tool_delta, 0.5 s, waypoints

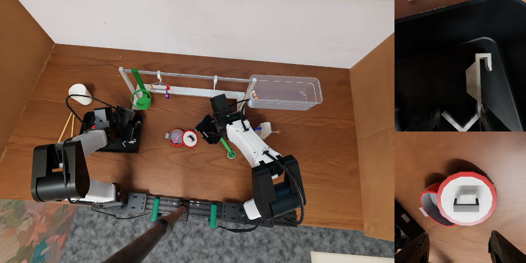R 18 772 274, -51 85 12, 65 47 -60, 46. L -293 853 323, 19 87 46, 95 -4 -31, 29. Camera 871, 1 94 34, 100 -1 0

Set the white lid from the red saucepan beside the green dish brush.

R495506568496499498501 L500500500500500500471
